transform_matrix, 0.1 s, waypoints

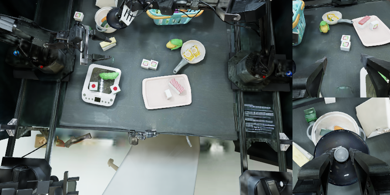R 216 161 97, 24 70 -68, 95 -32 0, 27. L 18 176 144, 6 -95 -32, -100 -5 -6, 60. Camera -310 8 794, 20 1 -98, 5 -100 0
right matrix: 0.215 0.948 0.236 0.216 0.641 -0.319 0.698 0.161 0.737 0.002 -0.676 0.097; gripper: 0.027
left matrix: -0.038 -0.997 0.062 0.018 -0.319 -0.046 -0.947 0.176 0.947 -0.055 -0.316 0.144; gripper: 0.060

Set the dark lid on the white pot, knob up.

right matrix: 0.206 0.949 0.239 0.217 0.610 -0.315 0.726 0.181 0.765 -0.004 -0.644 0.111; gripper: 0.000
left matrix: -0.038 -0.997 0.062 0.018 -0.318 -0.047 -0.947 0.175 0.947 -0.056 -0.315 0.145
